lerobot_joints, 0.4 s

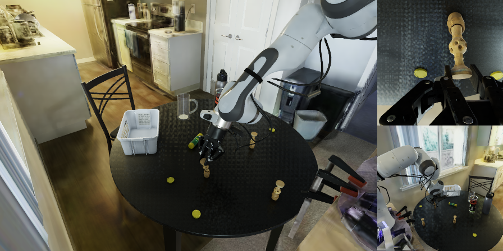R joints -17 69 29 -103 -1 169 -92, 572 204 102, 1 44 -90, -100 3 0, 30. Camera 90 678 722, 65 -52 -55, -63 -78 1
{"j1.pos": -16.8, "j2.pos": 69.4, "j3.pos": 29.1, "j4.pos": -103.3, "j5.pos": -0.6, "j6.pos": 168.6, "j7.pos": -92.0, "grip.pos": 35}

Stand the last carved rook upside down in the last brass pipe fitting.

{"j1.pos": -16.4, "j2.pos": 70.1, "j3.pos": 28.8, "j4.pos": -102.8, "j5.pos": -0.7, "j6.pos": 169.1, "j7.pos": -92.0, "grip.pos": 0}
